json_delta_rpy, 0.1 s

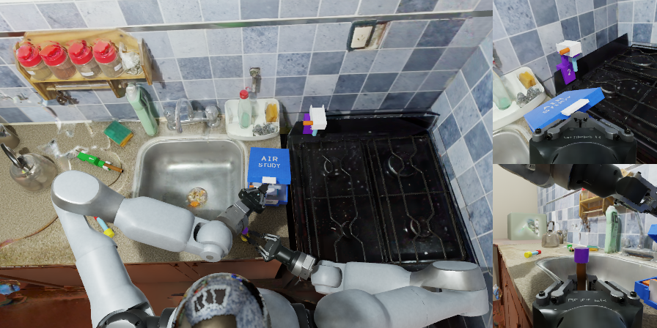R 285 -23 62, 53 85 -3, 85 -53 0, 15. L 422 -104 150, 70 -54 -47, -67 -73 -16, 0. Camera 21 -42 1143, 43 1 -90, -3 -100 -2

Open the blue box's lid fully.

{"right": {"grip": 0.00}, "left": {"position": {"x": 11.1, "y": -1.1, "z": 11.0}, "rotation": {"roll": 1.2, "pitch": -1.1, "yaw": -1.0}}}
